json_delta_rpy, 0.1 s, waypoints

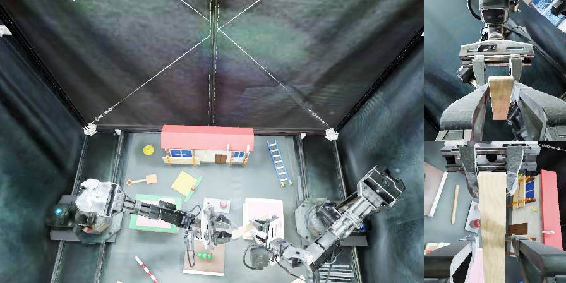R -66 -142 288, 49 61 -62, 74 9 67, 36. L -86 -87 298, -28 -85 44, -73 -10 -67, 27. Camera -216 4 1238, 43 -1 -90, 2 -100 2

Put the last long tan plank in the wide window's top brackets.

{"right": {"position": {"x": 3.2, "y": -0.5, "z": -5.7}, "rotation": {"roll": -1.0, "pitch": -0.7, "yaw": -0.7}, "grip": 0.15}, "left": {"position": {"x": -0.3, "y": 0.8, "z": 1.5}, "rotation": {"roll": 0.2, "pitch": -0.4, "yaw": 0.1}, "grip": 0.26}}
